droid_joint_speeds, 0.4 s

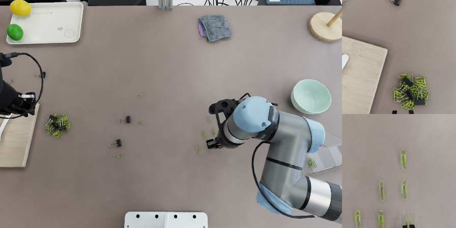R joints 24 -70 104 -82 107 59, 338 -191 33, 0 -1 -100, 25 -97 1, 7. L joints -48 -94 -114 -97 -121 -68, 422 427 143, 0 0 -100, 25 -97 0, 18. Camera 181 -11 785, 34 -1 -94, -1 -100 1

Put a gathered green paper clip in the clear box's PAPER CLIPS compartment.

[0.12, -0.68, 0.45, 0.19, 0.08, -0.10, 0.92, 0.00, 0.00, 0.00, 0.00, 0.00, 0.00, 0.80]
